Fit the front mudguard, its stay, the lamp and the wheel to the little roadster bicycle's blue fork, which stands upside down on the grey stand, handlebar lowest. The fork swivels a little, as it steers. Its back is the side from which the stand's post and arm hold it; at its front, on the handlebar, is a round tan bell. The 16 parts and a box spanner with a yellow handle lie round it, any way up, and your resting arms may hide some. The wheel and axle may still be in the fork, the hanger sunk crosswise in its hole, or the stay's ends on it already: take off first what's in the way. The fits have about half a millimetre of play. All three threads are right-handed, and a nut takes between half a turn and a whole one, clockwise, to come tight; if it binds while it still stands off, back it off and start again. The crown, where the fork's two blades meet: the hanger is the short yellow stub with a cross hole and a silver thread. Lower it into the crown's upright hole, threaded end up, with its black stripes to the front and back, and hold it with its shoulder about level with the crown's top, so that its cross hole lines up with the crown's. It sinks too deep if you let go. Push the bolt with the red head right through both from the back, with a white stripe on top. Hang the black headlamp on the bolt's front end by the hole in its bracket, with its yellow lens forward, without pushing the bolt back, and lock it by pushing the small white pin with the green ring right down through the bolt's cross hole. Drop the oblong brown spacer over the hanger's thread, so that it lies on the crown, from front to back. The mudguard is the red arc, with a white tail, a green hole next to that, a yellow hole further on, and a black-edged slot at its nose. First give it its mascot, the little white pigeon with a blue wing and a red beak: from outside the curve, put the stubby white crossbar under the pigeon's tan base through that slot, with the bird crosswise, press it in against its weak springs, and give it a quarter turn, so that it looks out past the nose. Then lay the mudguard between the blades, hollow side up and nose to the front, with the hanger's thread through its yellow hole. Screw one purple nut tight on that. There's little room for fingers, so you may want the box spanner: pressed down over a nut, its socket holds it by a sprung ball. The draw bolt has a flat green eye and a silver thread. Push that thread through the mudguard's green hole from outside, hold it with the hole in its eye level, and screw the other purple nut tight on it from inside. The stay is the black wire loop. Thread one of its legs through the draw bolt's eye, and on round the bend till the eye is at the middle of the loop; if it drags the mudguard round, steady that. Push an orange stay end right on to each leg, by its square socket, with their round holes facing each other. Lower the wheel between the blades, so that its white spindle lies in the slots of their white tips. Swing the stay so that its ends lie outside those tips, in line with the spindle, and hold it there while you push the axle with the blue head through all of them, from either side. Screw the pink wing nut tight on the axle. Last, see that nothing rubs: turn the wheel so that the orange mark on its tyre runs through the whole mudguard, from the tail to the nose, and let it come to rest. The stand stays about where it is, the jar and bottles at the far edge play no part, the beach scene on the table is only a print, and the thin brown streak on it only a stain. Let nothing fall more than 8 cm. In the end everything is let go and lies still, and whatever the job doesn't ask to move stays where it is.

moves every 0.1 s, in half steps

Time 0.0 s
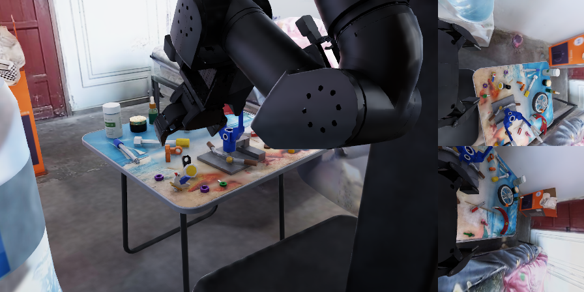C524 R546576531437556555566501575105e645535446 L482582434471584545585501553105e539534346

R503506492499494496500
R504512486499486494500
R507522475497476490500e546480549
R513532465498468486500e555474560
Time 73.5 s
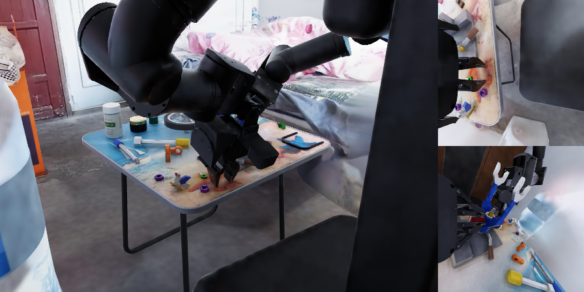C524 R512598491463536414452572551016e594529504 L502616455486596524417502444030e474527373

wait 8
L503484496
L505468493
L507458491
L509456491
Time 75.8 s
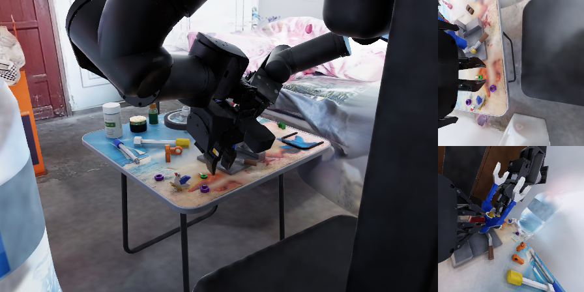C524 R512598491463536414452572551016e594529504 L500608455486596523417502444030e471524372

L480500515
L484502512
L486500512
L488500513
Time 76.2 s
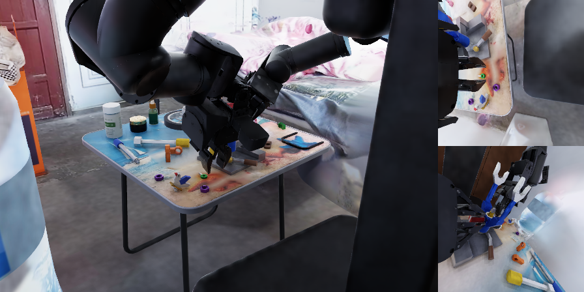C524 R512598491463536414452572551016e594529504 L497608457486596523417501444030e470524374

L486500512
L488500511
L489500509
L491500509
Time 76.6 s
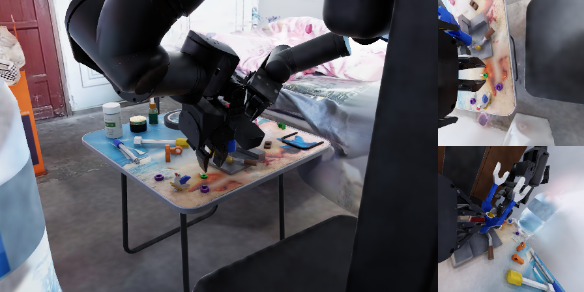C524 R512598491463536414452572551016e594529504 L495608459486596523417501444030e470524375

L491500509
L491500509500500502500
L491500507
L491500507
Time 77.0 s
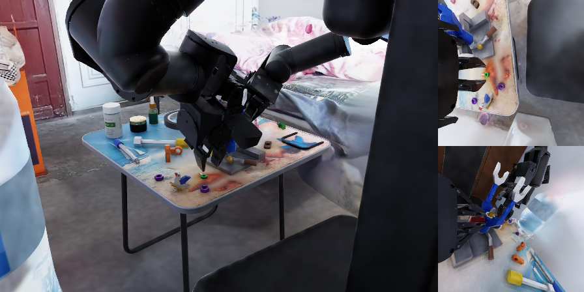C524 R512598491463536414452572551016e594529504 L494608460486596523417501444030e470524376

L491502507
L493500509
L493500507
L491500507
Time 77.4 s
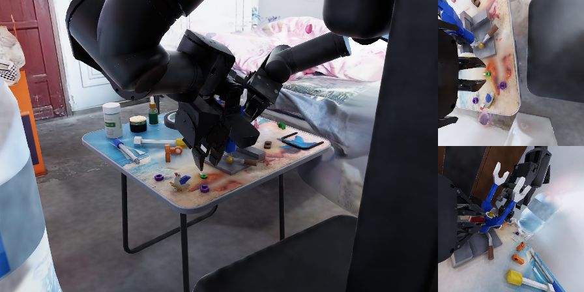C524 R512598491463536414452572551016e594529504 L493609461485596523417501444030e470524377

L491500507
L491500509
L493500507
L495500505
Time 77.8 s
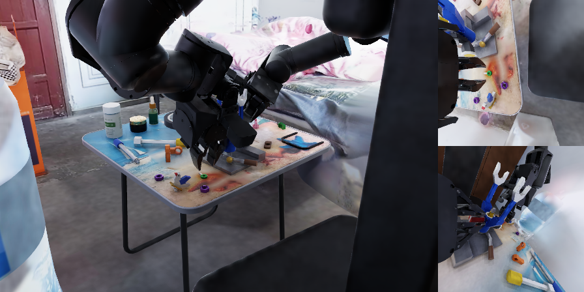C524 R512598491463536414452572551016e594529504 L492609462485596523417501444030e469524378

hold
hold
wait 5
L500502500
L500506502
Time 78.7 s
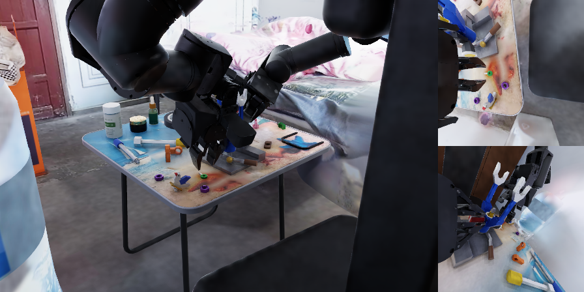C524 R512598491463536414452572551016e594529504 L491609462485596523417501444030e469524378

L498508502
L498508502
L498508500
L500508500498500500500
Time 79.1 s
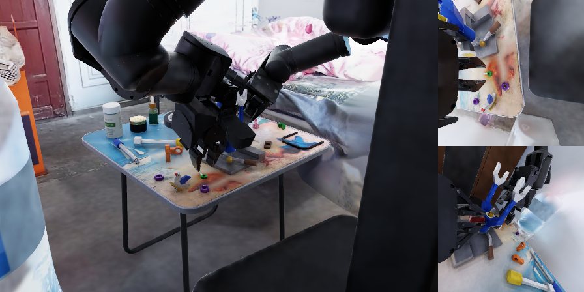C524 R512598491463536414452572551016e594529504 L491610463486596523417501444030e470524378

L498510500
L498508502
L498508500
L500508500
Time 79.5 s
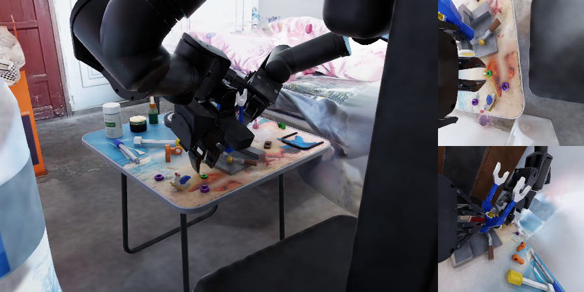C524 R512598491463536414452572551016e594529504 L491612463486596522417501444030e470525379

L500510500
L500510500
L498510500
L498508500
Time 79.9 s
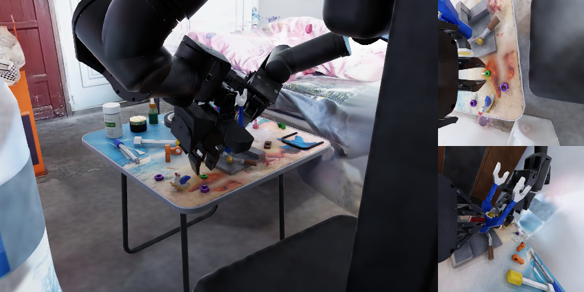C524 R512598491463536414452572551016e594529504 L490613464486596522417501444030e470525380

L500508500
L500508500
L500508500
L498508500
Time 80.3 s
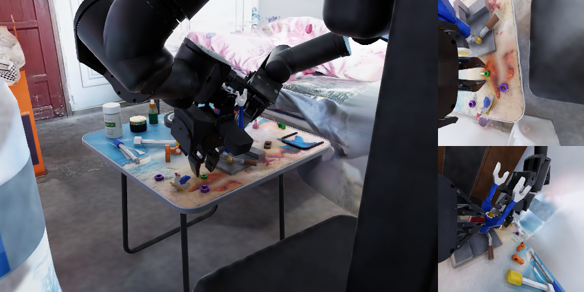C524 R512598491463536414452572551016e594529504 L490615464486596522417501444030e471525381

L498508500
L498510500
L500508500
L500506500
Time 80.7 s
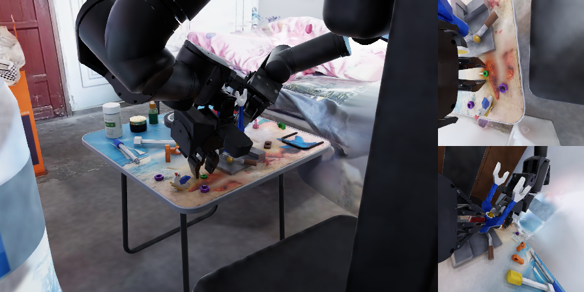C524 R512598491463536414452572551016e594529504 L490616464486596522417501444030e471526381

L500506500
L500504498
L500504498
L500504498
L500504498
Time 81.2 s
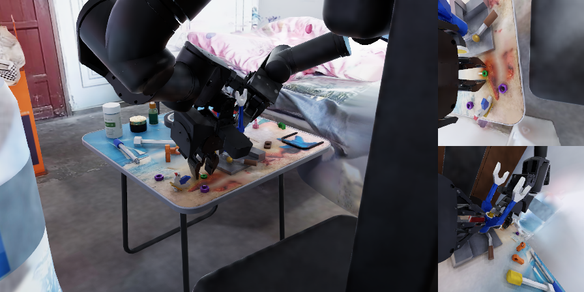C524 R512598491463536414452572551016e594529504 L490616464486596522417501444030e471526381

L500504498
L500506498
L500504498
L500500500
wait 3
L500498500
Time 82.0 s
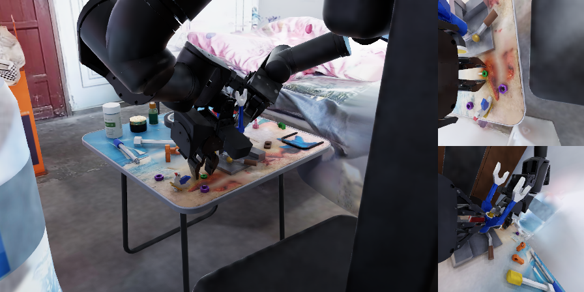C524 R512598491463536414452572551016e594529504 L490617464486596522417501444030e471526381

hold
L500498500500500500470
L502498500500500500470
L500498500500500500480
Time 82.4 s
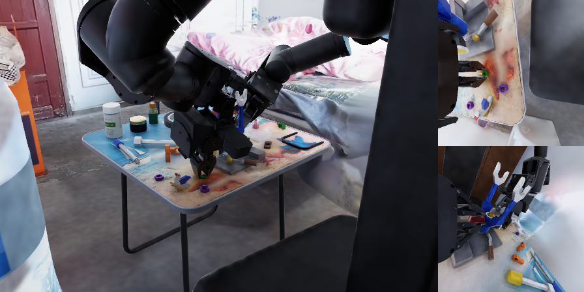C524 R512598491463536414452572551016e594529504 L490617464485596522417500444016e471526382

L502498500502500500485
L502500500502500500485
L502500500500500500485
hold
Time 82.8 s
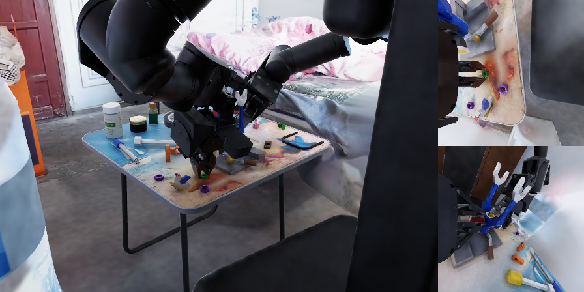C524 R512598491463536414452572551016e594529504 L490616465485596522417500444016e471526381

hold
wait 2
L500488500
L500478500
L501462504501494490490
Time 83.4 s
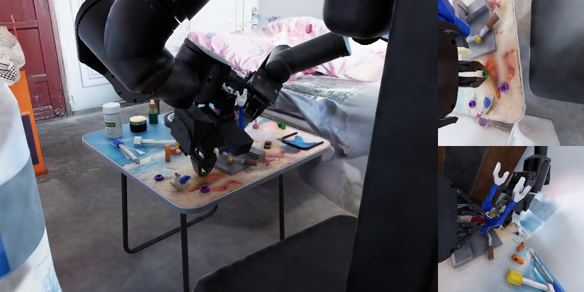C524 R512598491463536414452572551016e594529504 L491614464487597521418501443016e471525381

L503452506500486482490
L500460512499480476490
L504472515500478472490
L500480512498478473490
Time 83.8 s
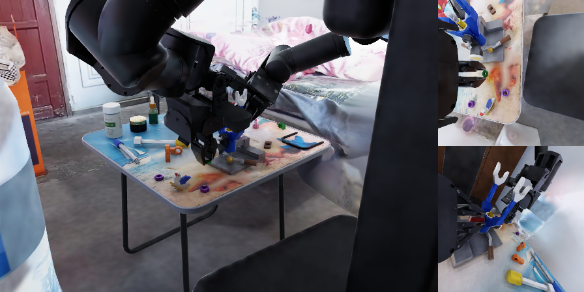C524 R512598491463536414452572551016e594529504 L492607466502598519428515433016e469523380

L499482510498476473490
L501482510498476471490
L501482508498476471490
L501482508496476471490
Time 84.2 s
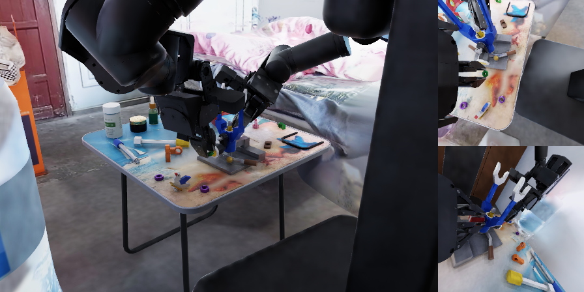C524 R512598491463536414452572551016e594529504 L494603468519596519444527422016e468523379

L503484508496476471490
L501484510498476473490
L505484509498478473490
L503486508498478471490
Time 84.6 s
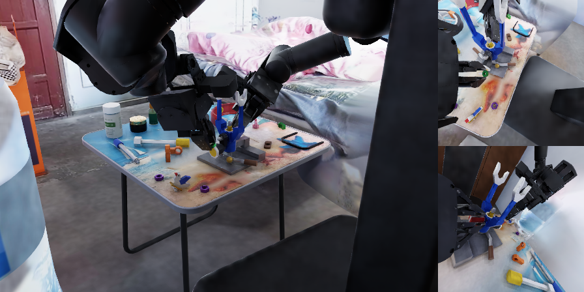C524 R512598491463536414452572551016e594529504 L495599469534592521461533414016e468523379

L503488508496476471490
L503490506496476471490
L505490509498476471490
L503492508496476471490
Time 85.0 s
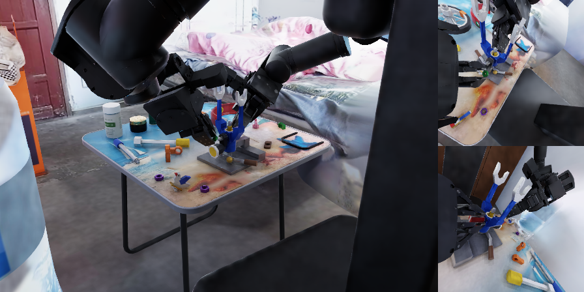C524 R512598491463536414452572551016e594529504 L496597471549584526483538409016e469523378

L503494508496476471490
L503496508496476471490
L505496507496478471490
L505496507498478471490
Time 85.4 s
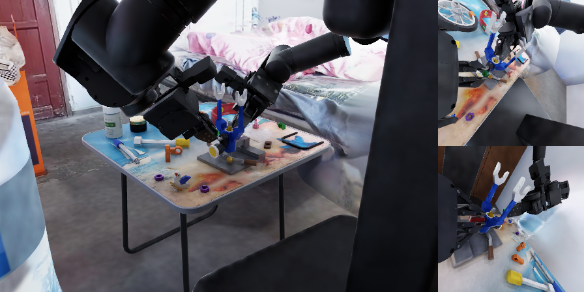C524 R512598491463536414452572551016e594529504 L497594474562571533509536407016e471525377

L505498509498476471490
L505500507496476471490
L505500507496476471490
L503502506496478473490
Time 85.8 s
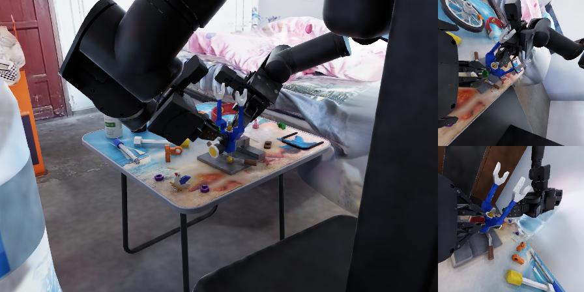C524 R512598491463536414452572551016e594529504 L499593476569558543531530410016e474528376

L503502506495480475490
L501502504496486483490
L501502504498486484490
L503500506499484480490
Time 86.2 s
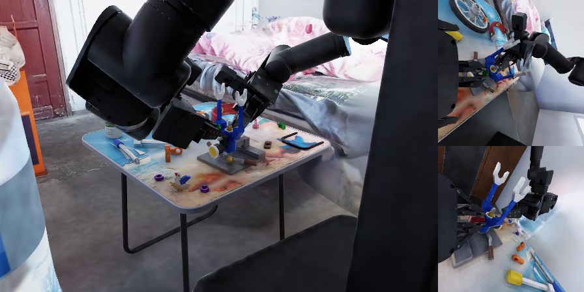C524 R512598491463536414452572551016e594529504 L499593477572549550544523413016e476530376

L503504504496484481490
L503504504496484481490
L503500506497484479490
L503502504498484482490
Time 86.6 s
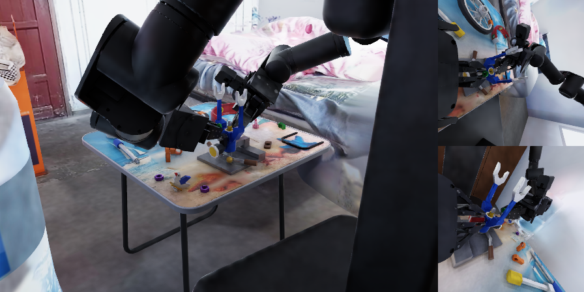C524 R512598491463536414452572551016e594529504 L500593479572540557556514419016e479532375

L501502504498484482490
L504502503497484479490
L503502504496486481490
L501504504496486481490
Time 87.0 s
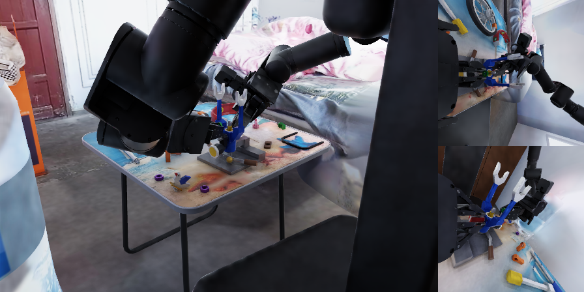C524 R512598491463536414452572551016e594529504 L501593480571531564566505425016e482534374

L501502504498486482490
L502504500497490490490
hold
hold
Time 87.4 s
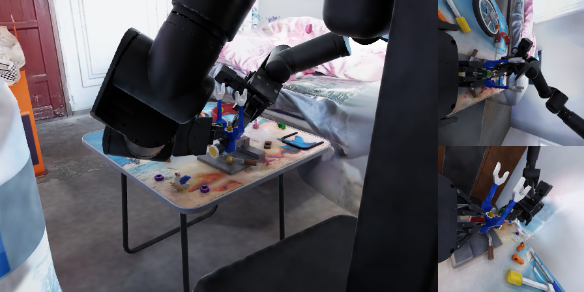C524 R512598491463536414452572551016e594529504 L501593480569527567570500428016e484535374

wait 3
L500504498
L502506498500502502490
L502506498
L502504500
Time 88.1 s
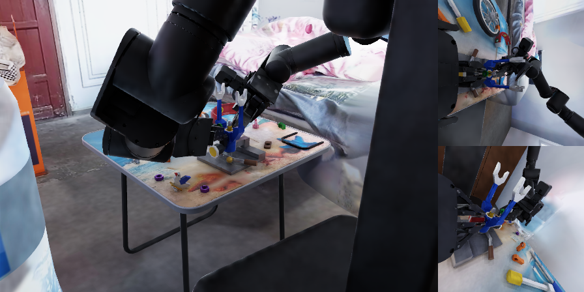C524 R512598491463536414452572551016e594529504 L501594480569528567570500428016e484535374

L502504500
L504506503
L504506503
L504506503
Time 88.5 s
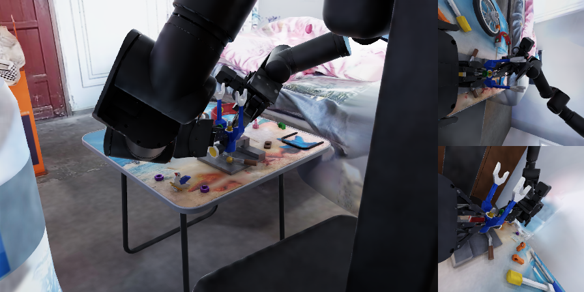C524 R512598491463536414452572551016e594529504 L501594480569528567570500428016e484535375

L502504500
L502504500
hold
L502502502
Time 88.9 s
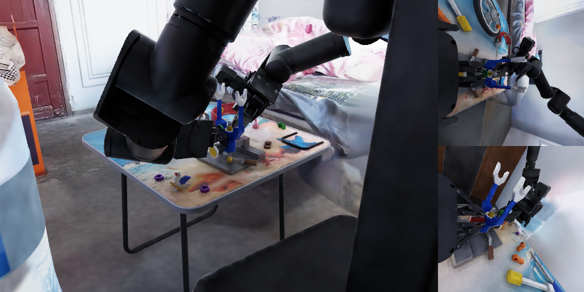C524 R512598491463536414452572551016e594529504 L501595480569528567570500428016e485535375

L502502502
L504502501
L504504497
L503504496
L503504496
L501504496
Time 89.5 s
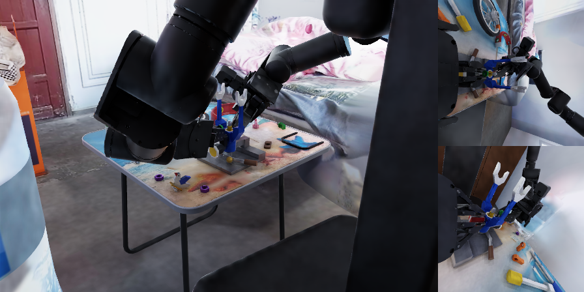C524 R512598491463536414452572551016e594529504 L502595480569528567569500428016e485535375

L498504498
L498504498
L500504502
L500504502
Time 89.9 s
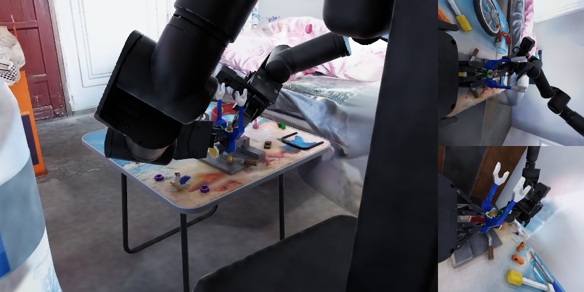C524 R512598491463536414452572551016e594529504 L501595480569527567569500428016e485536376

L502504500
L502504498
L502506498
L500506498
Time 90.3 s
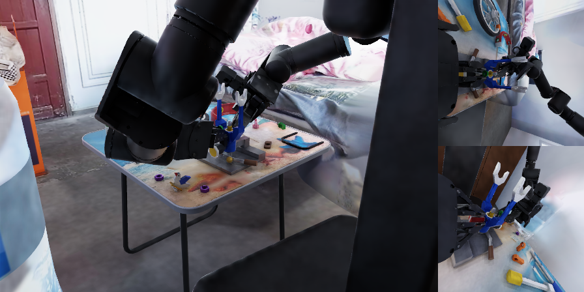C524 R512598491463536414452572551016e594529504 L501595481569527567569500428016e485536376

L500506498
L500504498
L500504498
L500504498
L500504498
L500504498
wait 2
L500506498
L500508498
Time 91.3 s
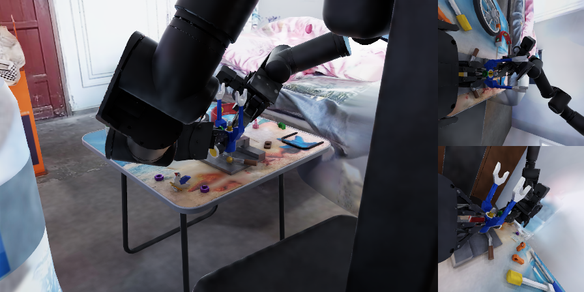C524 R512598491463536414452572551016e594529504 L502596480569527567569500428016e485536376

L498508500
L498506500
L498506500
L498506500
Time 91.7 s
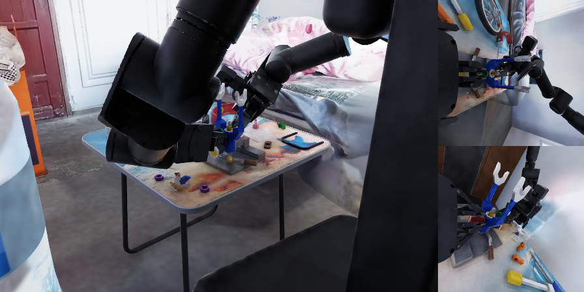C524 R512598491463536414452572551016e594529504 L502598480569528566569500428016e486536377

L498506500
L498508500
L498506500
hold
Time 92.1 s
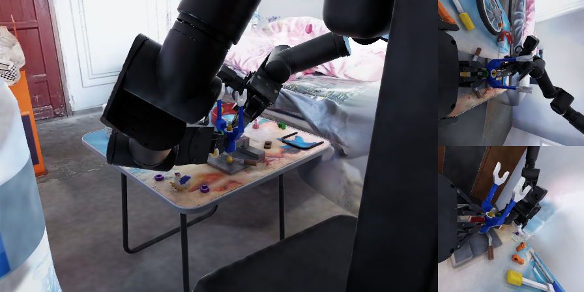C524 R512598491463536414452572551016e594529504 L502599480569528566569500428016e486537378

hold
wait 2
R498498500500500500514 L500500500502498500514
R498498500500500500509 L500500500502498500509
R500498500500500502508 L500500500500500500507
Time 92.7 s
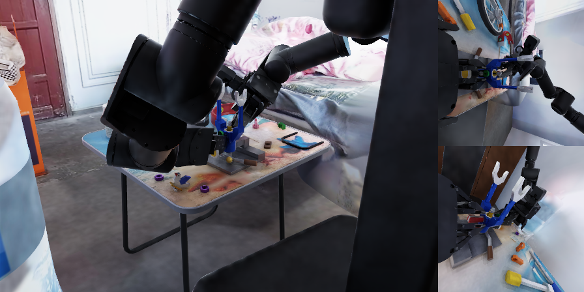C524 R512598490462536414452571551024e594529504 L502599480569528567569500428024e486537378

L500496502
R504500503 L499496504
R504502503 L501496504
R504502503 L501496504
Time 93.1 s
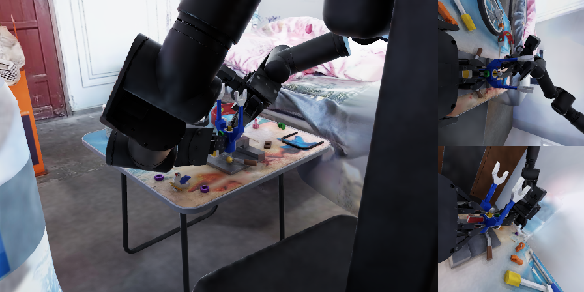C524 R512598490462536415452571551024e593529504 L501600480569528567569500428024e486537378

R504500503 L503496504
R504500503 L503494504
R504500503 L503494504
R504500503 L501494504
R504500503 L502496502
R504500503 L501496504
L501496504
L501494504
L503494504
L503494504
L502494502
L502494502
L502496502
L503496504
L503496504
L503496504
L502496502
L502496502
L502496502
L502496502
L502496502
L502496502
L502496502
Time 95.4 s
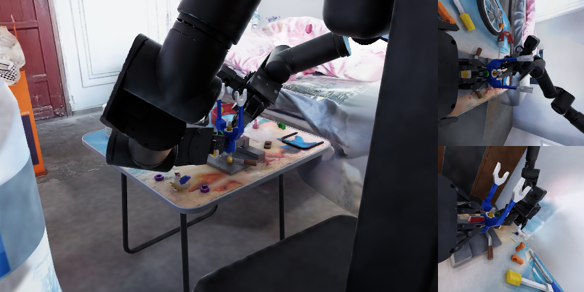C524 R512598491462535414452571551024e594529504 L502599480569528566569501428024e486537378

hold
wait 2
R505496509 L491496493
R508492517 L484494484
R506492517 L484494486
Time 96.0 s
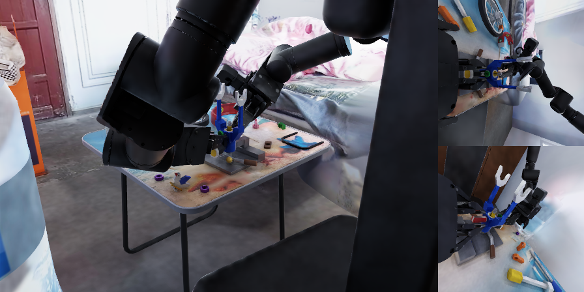C524 R513598492462535414452572551024e594529505 L500598478569528567569500428024e485536377

R506492519502498502509 L486494486497500504500
R509492521504496503509 L484492482497502506500
R513494526506496503507 L481492477495504509500
R513494526505494505500 L485494478495504509500
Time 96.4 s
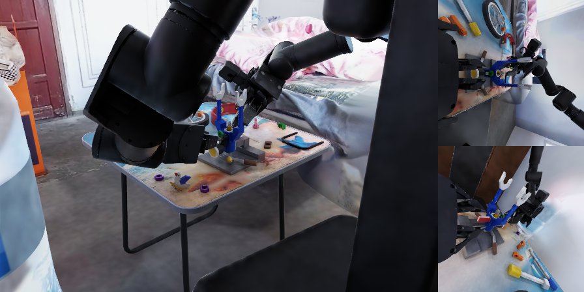C524 R516596497464536414449569551032e595528507 L496597475568533565569501427024e482533372

R506496517 L492494487497502506500
R510504515509492505500 L492496485492506513500
R516510514515486512500 L489496478487508522500
R516508514513488510500 L488492482489508519500
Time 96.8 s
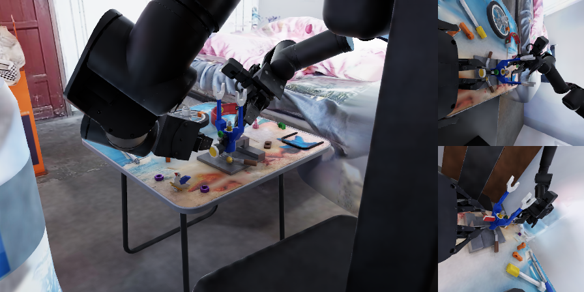C524 R518597500467540414442563552033e595527508 L493597471566544560566503425024e478529367

R516510514513488510500 L494490485489510519500
R518510515517484512500 L491494479485510524500
R514508514513486510500 L490490485489508519500
R516508514513486510500 L494492485491508519500
